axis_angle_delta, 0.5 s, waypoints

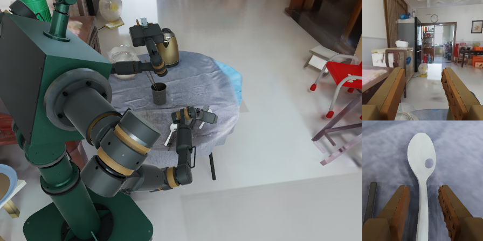R 599 -78 22, 64 31 -70, 43 -90 0, 23. L 527 326 412, 37 90 21, 92 -38 0, 29. Camera -140 -733 926, 48 55 -69, 75 -66 0

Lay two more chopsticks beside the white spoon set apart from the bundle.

right position: -0.1 0.1 3.8; rotation: 0.73 0.20 -0.65 0.9; gripper: 3.6
left rotation: 0.25 0.84 -0.47 0.6
